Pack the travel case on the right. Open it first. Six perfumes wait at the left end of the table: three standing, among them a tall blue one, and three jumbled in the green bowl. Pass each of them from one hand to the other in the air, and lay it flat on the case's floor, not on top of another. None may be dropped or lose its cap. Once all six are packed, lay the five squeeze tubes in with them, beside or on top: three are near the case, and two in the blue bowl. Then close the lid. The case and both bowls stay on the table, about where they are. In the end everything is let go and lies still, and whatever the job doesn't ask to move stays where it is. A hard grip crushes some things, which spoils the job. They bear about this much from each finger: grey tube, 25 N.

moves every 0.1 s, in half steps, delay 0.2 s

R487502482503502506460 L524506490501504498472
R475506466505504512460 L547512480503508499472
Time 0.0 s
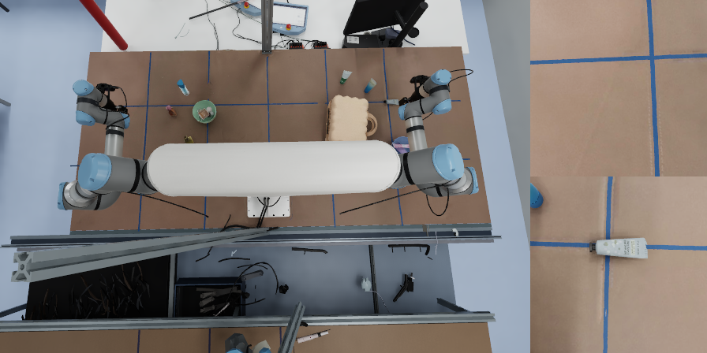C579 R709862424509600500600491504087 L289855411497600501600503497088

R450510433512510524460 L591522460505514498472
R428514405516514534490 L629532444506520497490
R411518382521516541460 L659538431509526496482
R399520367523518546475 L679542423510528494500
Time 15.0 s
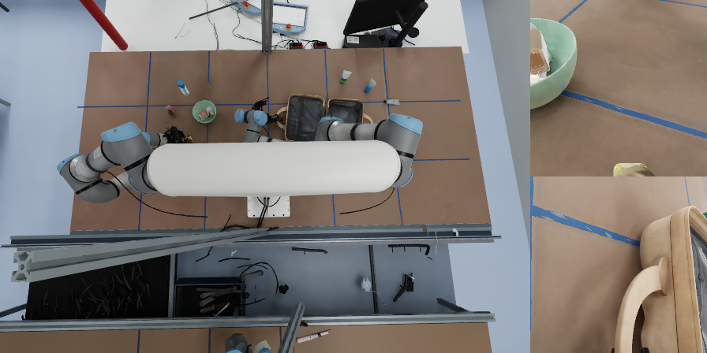C579 R524899421577562517563423493022 L381896386560577523535501406048

R500500500500500500508 L498498499500500500460
R500500500500500500508 L498498499500500500460
R500500500500500500508 L498498499500500500460
R500500500500500500508
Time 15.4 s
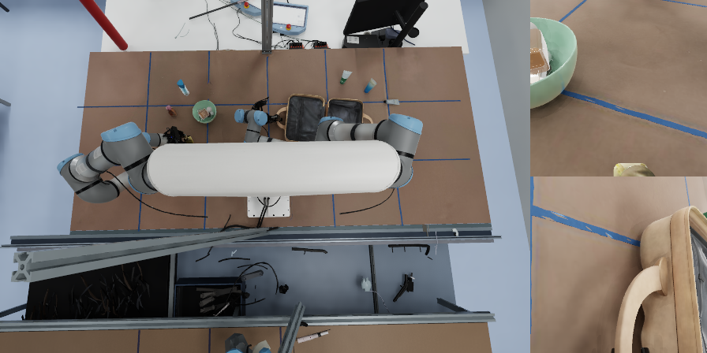C579 R524899421577562518564423493022 L381896386560577523536501407048

L498500499500500500462
L499500502500500500473
L499500502500500500473
L500500500500500500473
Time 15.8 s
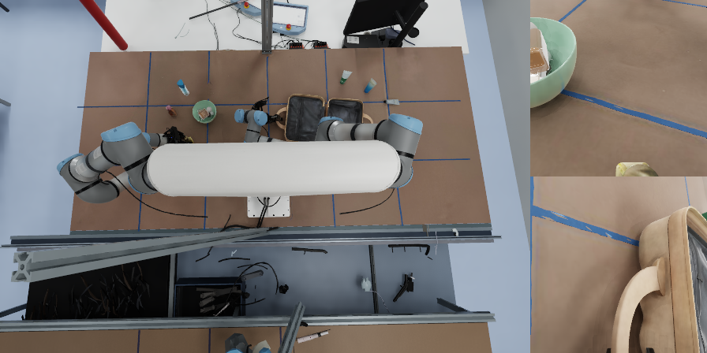C579 R524899421577562518564423493030 L381896386560577523536500407027

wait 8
R490492497 L502476501
R480484496 L504450502
R460466490 L538424513495500493490
R440452486 L570404526490498488490
R435434481503490506500 L615406539484498480490
R436420480505482512500 L650412550479496475490
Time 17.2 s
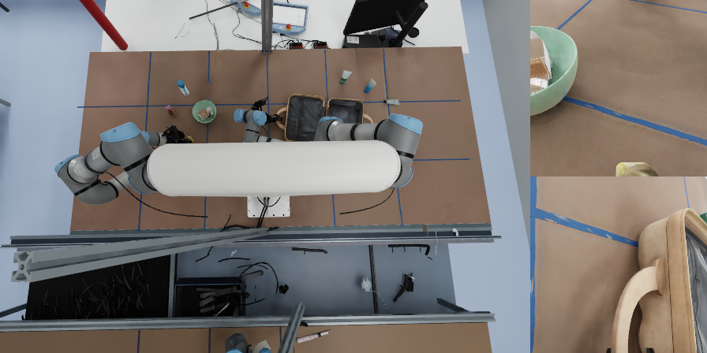C579 R522897421577562517563423493030 L383890386561576522535499407027

R450412478508470520500 L673418558477496472490
R466408479510460524500 L685424562476496469490
R482408479512454529500 L690426565476496469490
R490406481514450530500 L694428565474496468490
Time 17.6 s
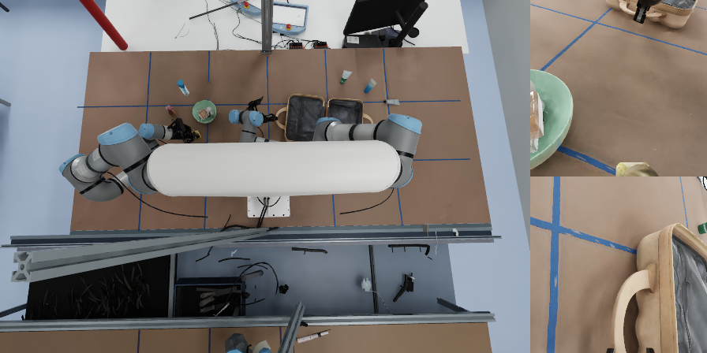C579 R514887418571565525568427497030 L401880392568571517536487408027

R494406481514446533500 L693430567474494468490
R495404479514446533500 L693432567474494468490
R495404479516446534500 L693430567474494468490
R495402479516446534500 L694430565474496468490
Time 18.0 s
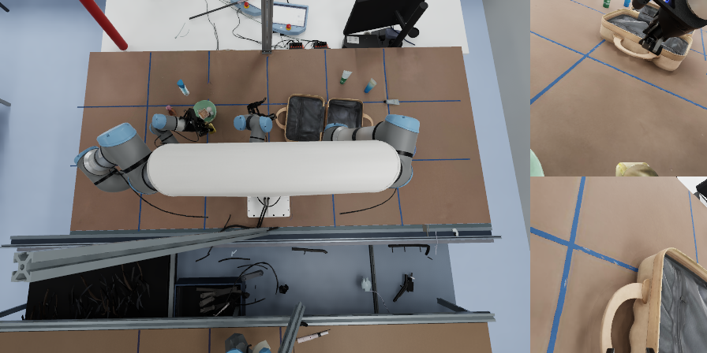C579 R513876416555572542576436509030 L425872400577563511535472411027

R495402479516446534500 L694430565474496468490
R495402479516444534500 L695432563474496468490
R495402479516444534500 L695432563474496468490
R495402479516444534500 L697432564474496468490
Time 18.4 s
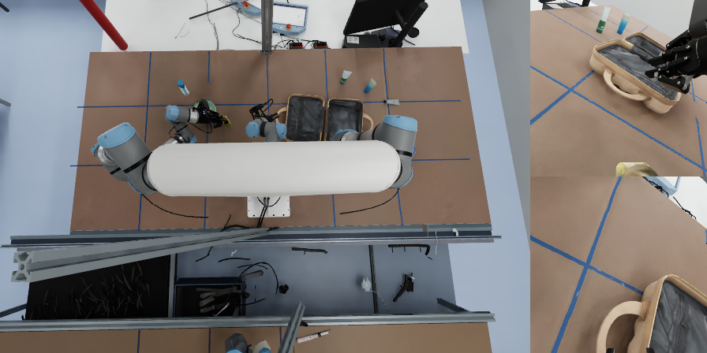C579 R512865414533575557581446523030 L448864408585553507533458415027

R495402479516446534500 L697432564474496468490
R493402478514446533500 L697430564474496468490
R495408479513450532500 L692432561474496468490
R494414481512454529500 L687434561476496469490
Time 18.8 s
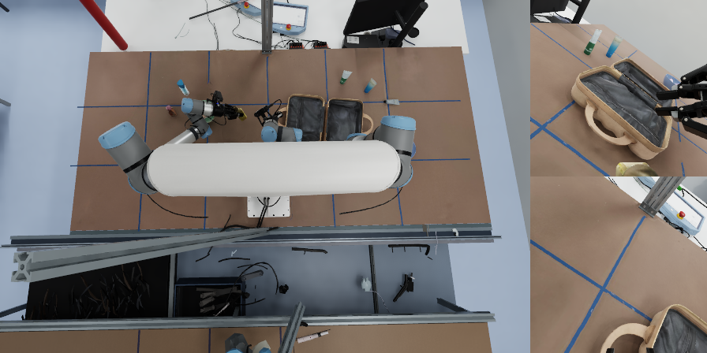C579 R511854412508574567581455539030 L471856416591542503528445421027

R495430484510462524500 L659442551478496473490
R496442486508470518500 L634452542483496477490
R498460490507480513500 L591466528488498484490
R498476495504488509500 L557478517494498490490
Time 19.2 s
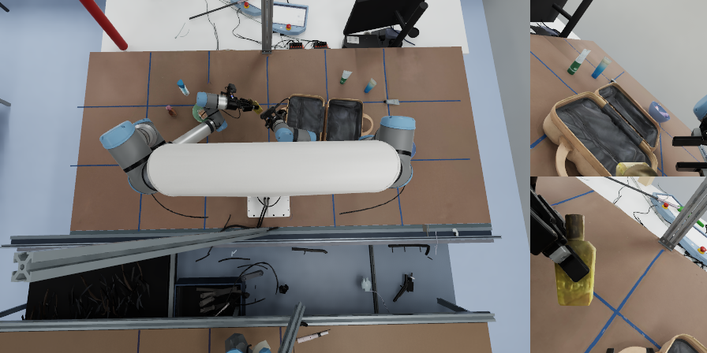C579 R511846410490571570577462550030 L490850422595532502523436427027

R499486497502494505500 L531488510497500494490
R499492497 L516492504
R499496497 L508496502
L504496502
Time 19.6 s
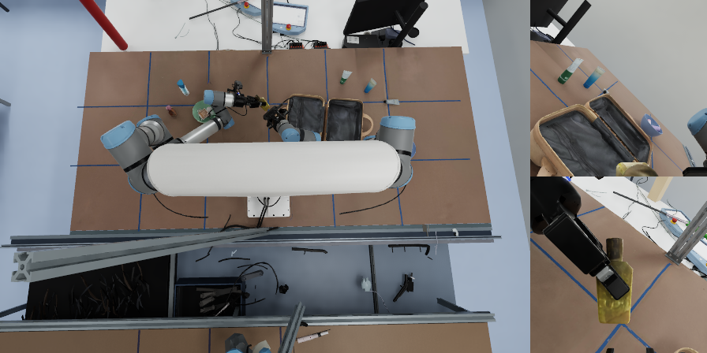C579 R511842409482569570576464555030 L499847425596527501520432429027

L502498501
hold
hold
hold
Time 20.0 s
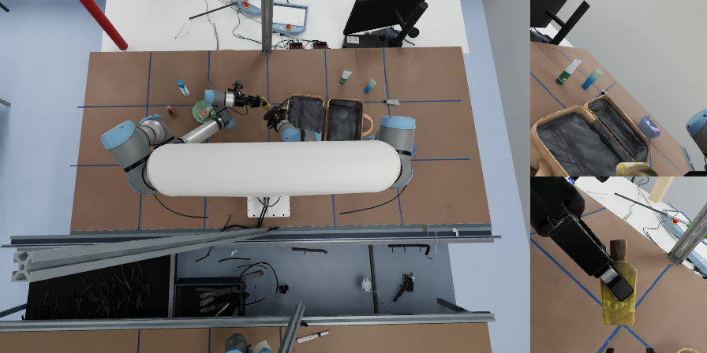C579 R511842409481569570576464555030 L500846425597526501519432429027

hold
R479508518501500498527
R459514535503500499527
R446528555503500499527
R440540570503500499527
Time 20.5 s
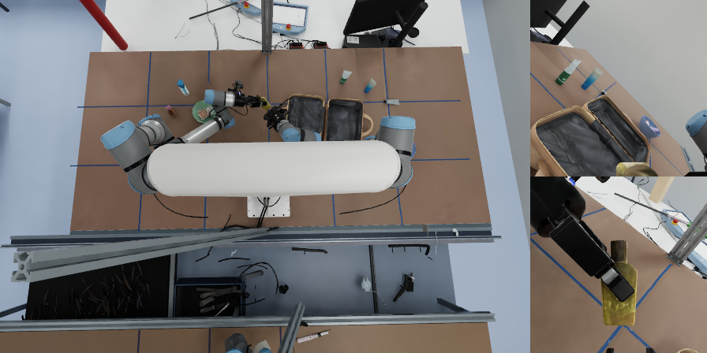C579 R510842409481569570575464555030 L500846425597526501519432429027

R450548573503500499517
R461554572
R472552565
R480548555
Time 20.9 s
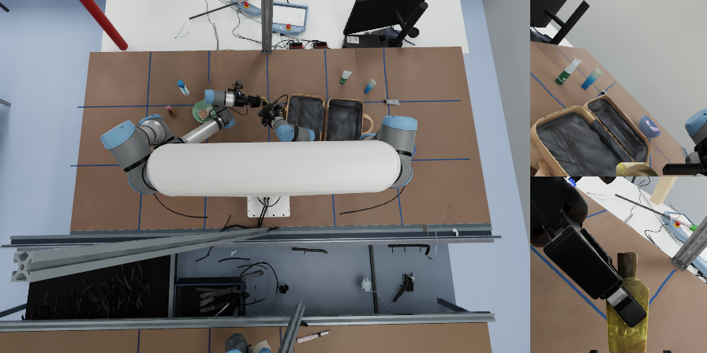C579 R503847417482568571575463555057 L499846425597526501519432429027

R487534541
R493522526
R496512516
R498504508
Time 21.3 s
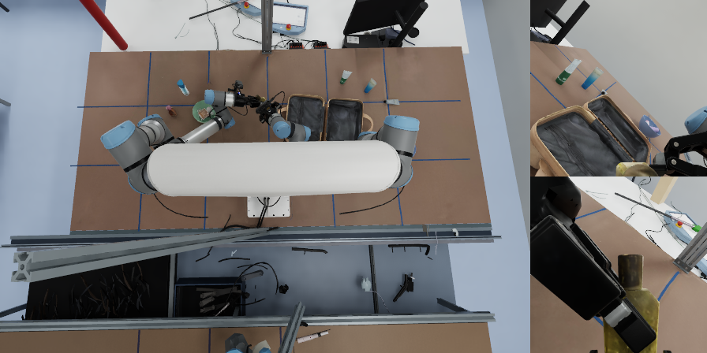C579 R501852423482568571575463555057 L499846425597526501519432429027

R499502506
R498500504
hold
hold
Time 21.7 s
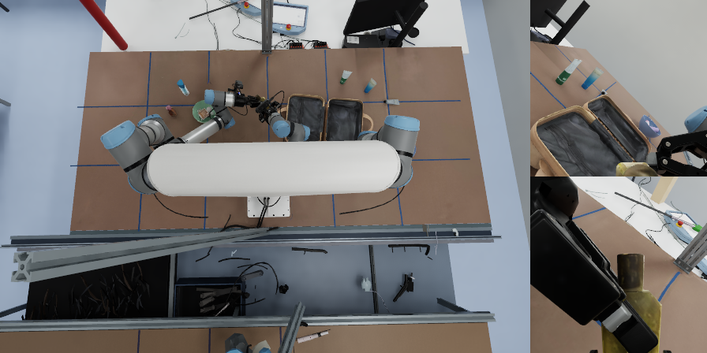C579 R501853424482568571575463555057 L499846425597526501519432429027

R500500500500500500460
R500500500500500500460
R500500500500500500460
hold
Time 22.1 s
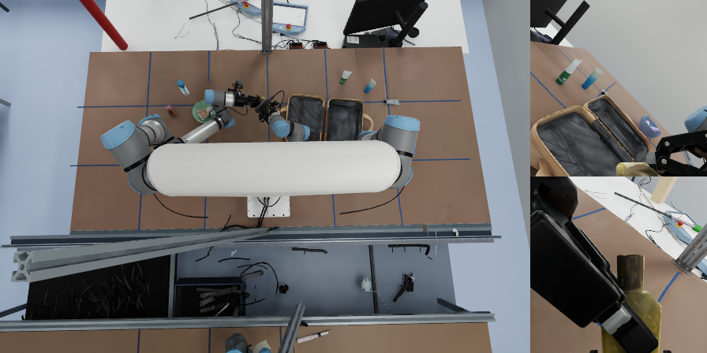C579 R501853424482568571575463554057 L499846425597526501519432429027

R500500500500500500460
R500500500500500500460
R500500500500500500460
R500500500500500500460
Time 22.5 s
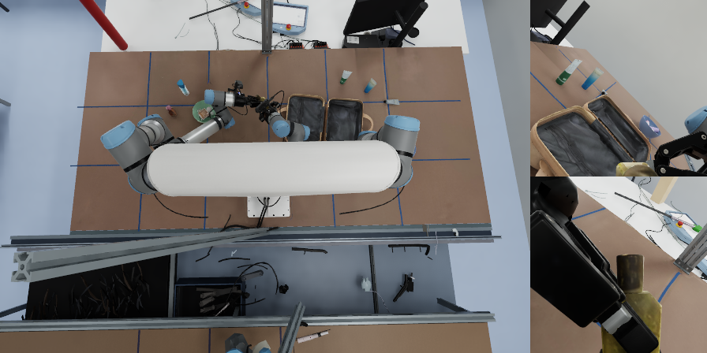C579 R500853424482568571575463555040 L499846425597526501519432429027

hold
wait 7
L500500500499500502518
L500500500499500502518
L500500500499500502518
